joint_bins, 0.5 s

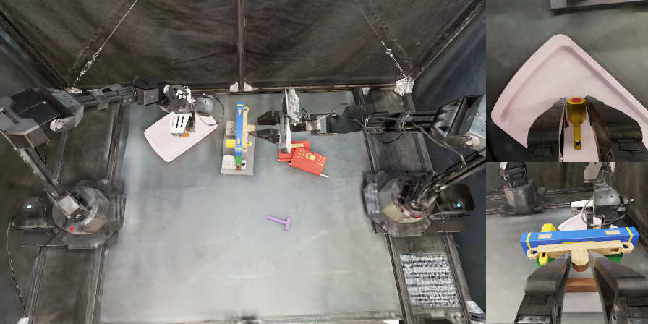R joints -35 5 42 133 40 -147, 196 -24 163, 11 96 -27, 99 -12 -2, 19. L joints 49 16 21 164 -46 -114, 283 169 21, -3 -25 -97, -99 12 0, 22. Camera -171 24 869, 35 -2 -94, -4 -100 1

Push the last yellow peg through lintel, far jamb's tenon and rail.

128 128 128 128 128 128 0 123 114 112 120 132 113 0
